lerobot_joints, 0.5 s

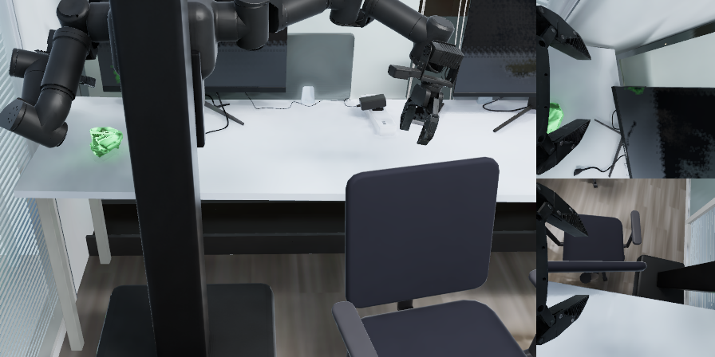R joints -102 -53 -104 -76 17 -46 -72, -88 -646 212, -22 26 -94, 96 23 -16, 108. L joints 54 6 46 -161 23 48 -34, 274 332 211, 81 -20 -56, -25 -97 -2, 108. Camera -1642 -284 1131, 83 1 -56, 1 -100 0
{"right_j1.pos": -102.1, "right_j2.pos": -53.0, "right_j3.pos": -104.3, "right_j4.pos": -76.0, "right_j5.pos": 17.3, "right_j6.pos": -46.0, "right_j7.pos": -72.1, "right_grip.pos": 100, "left_j1.pos": 54.4, "left_j2.pos": 6.4, "left_j3.pos": 45.6, "left_j4.pos": -161.2, "left_j5.pos": 22.7, "left_j6.pos": 48.1, "left_j7.pos": -34.0, "left_grip.pos": 100}

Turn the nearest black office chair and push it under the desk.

{"right_j1.pos": -99.5, "right_j2.pos": -56.5, "right_j3.pos": -110.1, "right_j4.pos": -73.2, "right_j5.pos": 13.7, "right_j6.pos": -46.9, "right_j7.pos": -66.9, "right_grip.pos": 99, "left_j1.pos": 54.4, "left_j2.pos": 6.4, "left_j3.pos": 45.6, "left_j4.pos": -161.2, "left_j5.pos": 22.7, "left_j6.pos": 48.1, "left_j7.pos": -34.0, "left_grip.pos": 100}
